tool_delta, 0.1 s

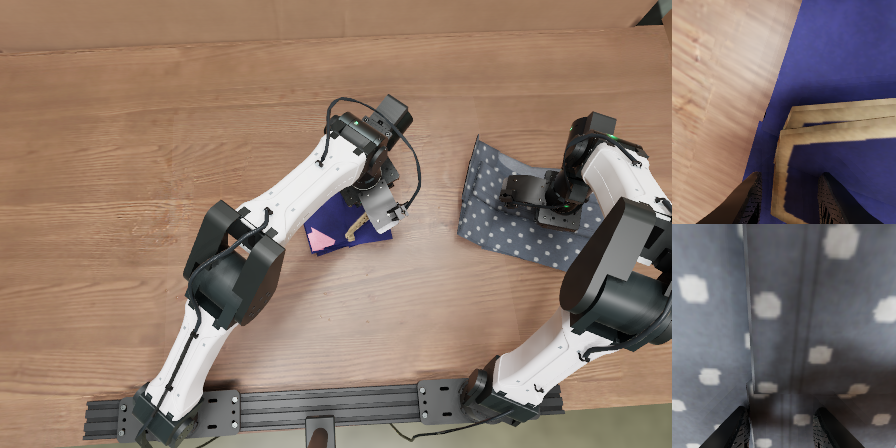R 408 803 269, 18 98 -5, 29 -1 96, 30. L 67 789 318, 18 98 9, -87 20 -46, 30. Camera 828, 0 95 30, 100 0 0

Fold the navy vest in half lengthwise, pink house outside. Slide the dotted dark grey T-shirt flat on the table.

R502497499501501500499 L500500500500500500499
